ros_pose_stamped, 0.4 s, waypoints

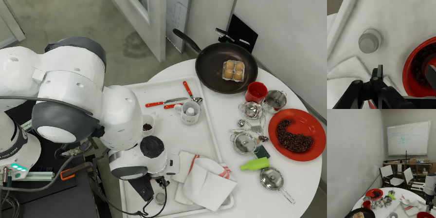R 407 -194 115, 0 -2 -100, -37 93 -2, 66. Camera 338 -471 1252, 16 43 -89, 94 -34 0
pose: {position: {x: 0.4069, y: -0.1943, z: 0.1150}, orientation: {x: 0.189, y: -0.982, z: 0.010, w: 0.001}}
gripper: {position: 0.0662}

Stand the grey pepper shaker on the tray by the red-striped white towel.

pose: {position: {x: 0.4045, y: -0.2596, z: 0.1031}, orientation: {x: 0.066, y: -0.998, z: 0.002, w: 0.002}}
